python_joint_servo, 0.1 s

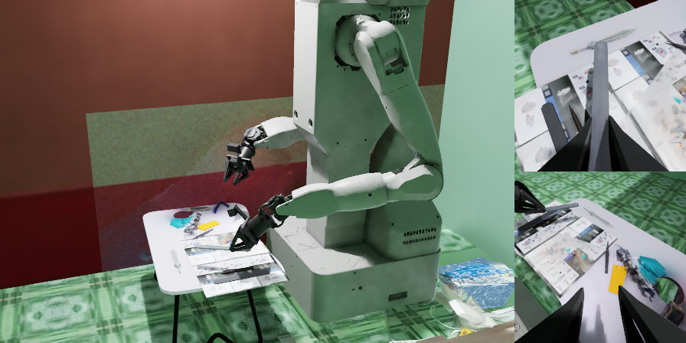R joints 38 -9 -8 120 12 -17 44, 339 -192 167, 63 54 -57, 66 -75 2, 39. L joints -20 21 -15 -104 3 33 13, 434 152 77, 63 -34 -70, -50 -87 -3, 18. Camera 894 1714 926, -31 -89 -34, -94 33 0
right.servo_j([0.663, -0.163, -0.136, 2.092, 0.216, -0.305, 0.775])
right.gripper.move(0.039)
left.servo_j([-0.343, 0.374, -0.269, -1.819, 0.055, 0.570, 0.219])
left.gripper.move(0.018)

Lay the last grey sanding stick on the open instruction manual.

right.servo_j([0.818, -0.037, -0.262, 2.152, 0.133, -0.229, 0.686])
right.gripper.move(0.040)
left.servo_j([-0.448, 0.173, -0.208, -1.828, 0.062, 0.569, -0.008])
left.gripper.move(0.013)
